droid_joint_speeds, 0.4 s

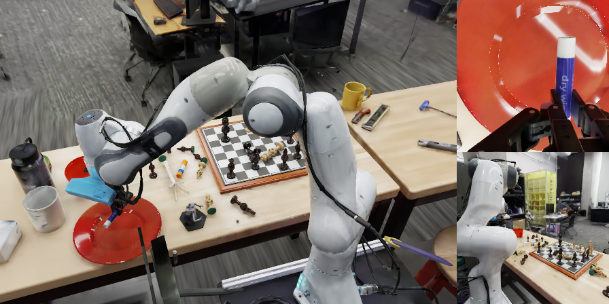R joints 40 23 19 -106 -11 127 103, 338 532 75, -2 -1 -100, 63 77 -2, 16. Camera -514 458 965, 73 -24 -64, -31 -95 0

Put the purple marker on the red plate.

[0.04, 0.14, -0.01, 0.04, -0.08, 0.09, 0.10, 1.00]
